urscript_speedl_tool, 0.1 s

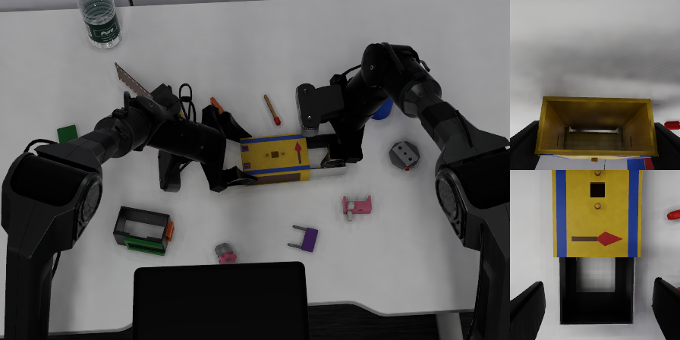R 112 1072 589, -34 94 -2, -11 -2 99, 75. L -16 1115 576, 70 71 8, -11 0 99, 72. Camera 1144, 0 89 45, 100 0 0

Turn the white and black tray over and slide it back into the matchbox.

speedl(in_tool([0.000, 0.000, 0.000, 0.00, 0.00, 0.00]), a=5) # right
rq_move(67) # right
speedl(in_tool([0.000, 0.000, 0.000, 0.00, 0.00, 0.00]), a=5) # left
rq_move(103) # left
